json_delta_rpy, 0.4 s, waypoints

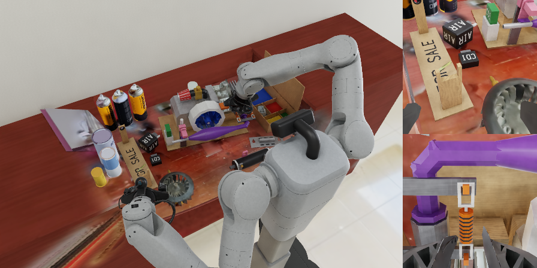R 456 -94 137, 28 -5 -96, 20 98 1, 26. L 259 401 195, 75 -33 -57, -39 -92 3, 82. Camera -363 525 1178, 57 -31 -76, -48 -88 0

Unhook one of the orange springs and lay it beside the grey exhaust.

{"right": {"position": {"x": 5.0, "y": -2.3, "z": -19.7}, "rotation": {"roll": -0.2, "pitch": 0.1, "yaw": -0.2}}}
